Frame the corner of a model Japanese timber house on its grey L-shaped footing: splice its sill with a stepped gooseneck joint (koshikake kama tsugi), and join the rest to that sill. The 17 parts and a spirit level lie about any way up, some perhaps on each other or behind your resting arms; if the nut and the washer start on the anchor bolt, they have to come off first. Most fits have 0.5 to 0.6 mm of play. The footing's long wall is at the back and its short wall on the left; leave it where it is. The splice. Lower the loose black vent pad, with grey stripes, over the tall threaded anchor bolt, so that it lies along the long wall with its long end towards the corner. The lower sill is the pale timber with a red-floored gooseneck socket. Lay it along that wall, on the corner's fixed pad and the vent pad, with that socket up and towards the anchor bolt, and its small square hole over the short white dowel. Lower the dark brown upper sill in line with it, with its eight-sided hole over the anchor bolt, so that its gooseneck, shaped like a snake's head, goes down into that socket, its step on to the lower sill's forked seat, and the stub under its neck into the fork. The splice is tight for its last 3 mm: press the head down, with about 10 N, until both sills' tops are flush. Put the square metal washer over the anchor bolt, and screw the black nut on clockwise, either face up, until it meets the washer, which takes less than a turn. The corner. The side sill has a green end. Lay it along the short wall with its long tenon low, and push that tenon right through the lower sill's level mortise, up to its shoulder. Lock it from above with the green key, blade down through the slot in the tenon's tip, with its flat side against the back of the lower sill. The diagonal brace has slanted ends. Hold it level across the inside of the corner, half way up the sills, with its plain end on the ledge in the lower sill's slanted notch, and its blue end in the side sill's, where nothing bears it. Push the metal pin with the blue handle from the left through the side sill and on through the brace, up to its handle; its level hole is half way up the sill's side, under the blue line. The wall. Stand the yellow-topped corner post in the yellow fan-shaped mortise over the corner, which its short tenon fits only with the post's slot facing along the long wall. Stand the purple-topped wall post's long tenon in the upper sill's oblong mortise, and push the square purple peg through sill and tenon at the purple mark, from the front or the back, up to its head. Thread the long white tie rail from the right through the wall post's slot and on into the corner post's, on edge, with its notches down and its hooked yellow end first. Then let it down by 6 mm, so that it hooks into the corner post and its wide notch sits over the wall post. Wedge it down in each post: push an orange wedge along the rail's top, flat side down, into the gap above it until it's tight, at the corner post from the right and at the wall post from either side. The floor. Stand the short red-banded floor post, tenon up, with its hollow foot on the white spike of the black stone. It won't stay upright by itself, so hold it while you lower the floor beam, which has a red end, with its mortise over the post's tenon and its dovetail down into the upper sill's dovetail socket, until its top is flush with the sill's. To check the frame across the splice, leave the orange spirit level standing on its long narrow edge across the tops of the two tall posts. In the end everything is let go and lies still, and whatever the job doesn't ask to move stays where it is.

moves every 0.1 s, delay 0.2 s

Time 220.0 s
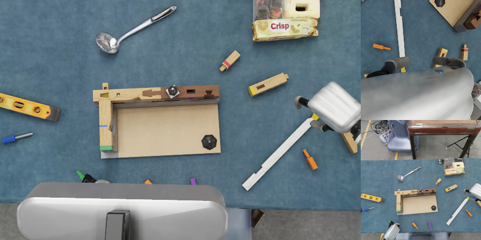C581 R579730292472596498434482573044e599644230 L437771249475589538582499557014e379687195

L492474515488492487491
L493476518489492487491
L493478520490491488491
L495481522490491488491
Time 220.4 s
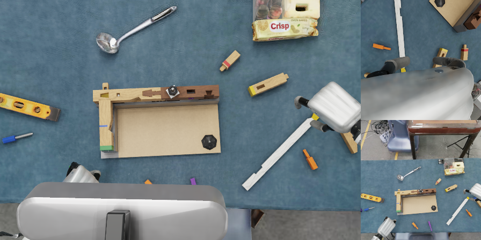C581 R579730292472596498434482573044e599644230 L434760254490598519574494567014e373672202

L495482523489490488491
L497483526490490488491
L499483527491490487491
L501483529492490487491
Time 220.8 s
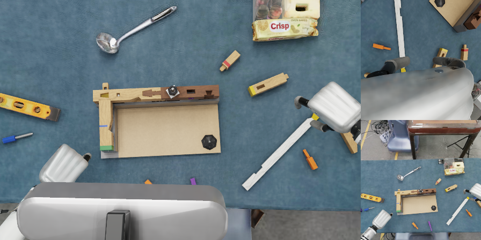C581 R579730292472596498434482573044e599644230 L432753263507600503562493578014e372659210

L500484530493489488491
L503485531493489487491
L503485532493489487491
L505485533494489487491
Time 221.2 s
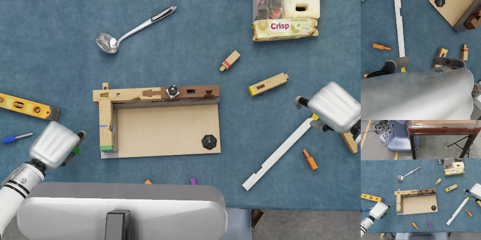C581 R579730292472596498434482573044e599644230 L433745276531595493544492589014e374650216

L508485533495489486491
L506492520497494491491
L507492520497494491491
L510490526495491487491
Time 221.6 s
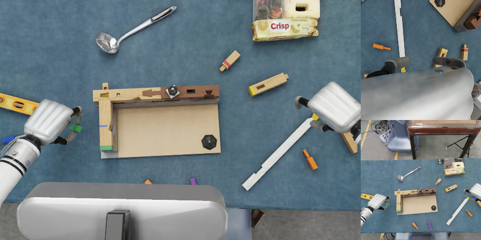C581 R579730292472596498434482573044e599644230 L435740287547588492531492595014e376648220

L507491522498493491491
L508496521498494491491
L512497528496491486491
L515501534496490484491
